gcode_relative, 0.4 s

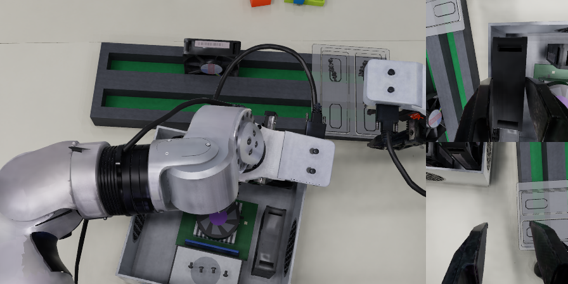R 327 -149 146, 4 46 -89, 100 -9 0, 38. L 287 -24 119, 16 -35 -92, -96 16 -22, 27. Camera 89 35 721, 34 1 -94, 4 -100 0

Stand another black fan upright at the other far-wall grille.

T1 G91 G1 X0.0 Y0.0 Z0.0 A0.0 B0.0 C0.0 S37.4
T2 G91 G1 X0.2 Y-0.6 Z-19.9 A0.0 B0.1 C0.0 S0.0
